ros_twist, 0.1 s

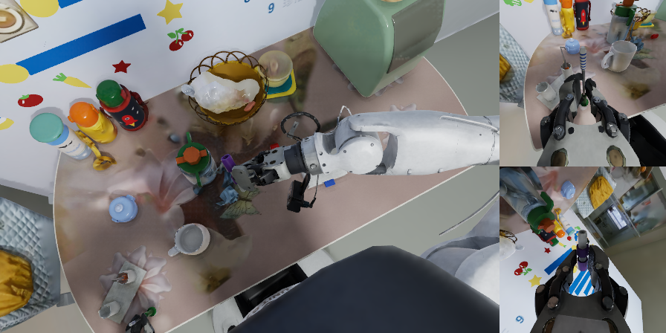R 349 -79 294, 36 84 -41, -56 54 63, 20. L 213 296 108, 92 -34 -21, -34 -94 0, 4. Camera 213 -20 914, 22 -14 -97, -54 -84 0

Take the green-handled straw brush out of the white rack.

right_twist: {linear: {x: 0.000, y: 0.000, z: 0.000}, angular: {x: 0.00, y: 0.00, z: 0.00}}
right_gripper: {position: 0.000}
left_twist: {linear: {x: -0.001, y: -0.008, z: -0.032}, angular: {x: 0.00, y: 0.00, z: 0.00}}
left_gripper: {position: 0.000}
